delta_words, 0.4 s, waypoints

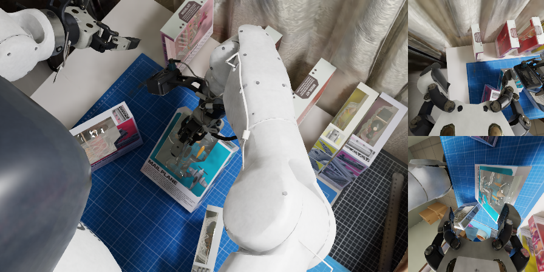R -28 908 308, -40 87 -29, 55 48 69, 105. L -168 772 500, 56 61 56, 71 0 -71, 120. Camera 1092, 0 94 33, 100 0 0

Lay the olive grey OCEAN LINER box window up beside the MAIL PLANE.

R right 16 up 38 near 43 tipnear 6 cw 16 tipright 11 close 7
